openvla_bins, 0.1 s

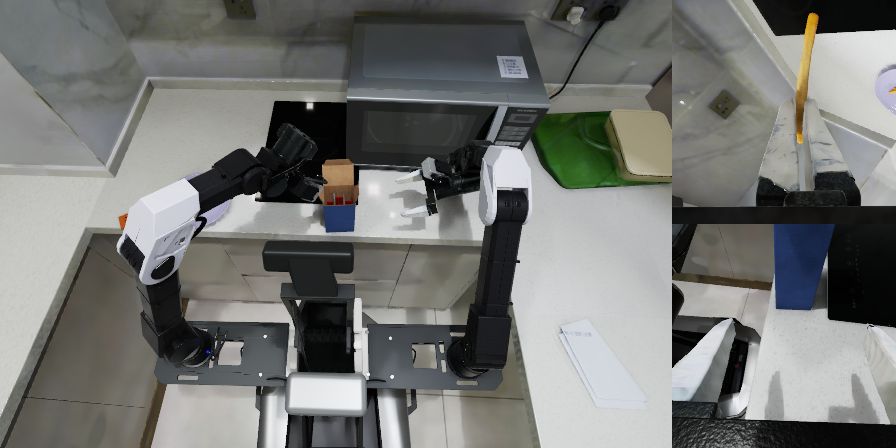R 170 -71 911, -93 20 30, -3 -87 49, 97. L -131 -145 807, -8 -37 93, -56 78 26, 8. Camera 888, -2 -49 -87

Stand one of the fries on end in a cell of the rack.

128 128 128 128 128 128 247 135 130 125 127 124 142 2
